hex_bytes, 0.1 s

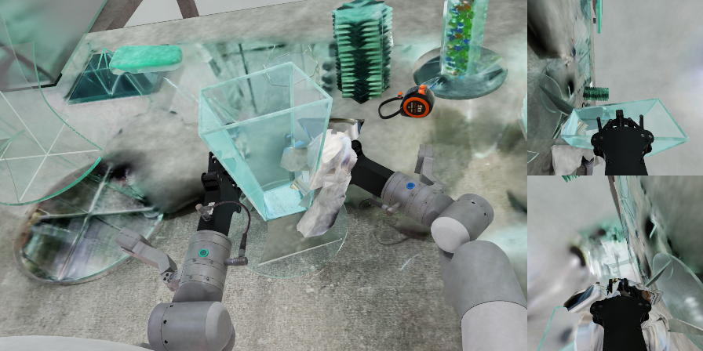R -8 571 591, -71 -4 70, -23 96 -17, 26. L -155 480 499, 14 -5 99, -14 -99 -3, 0. Camera 704, -15 71 69, 98 20 0

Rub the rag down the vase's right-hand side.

7FC7FB7FF80C7FE7F7FFF800800800800800800FFF
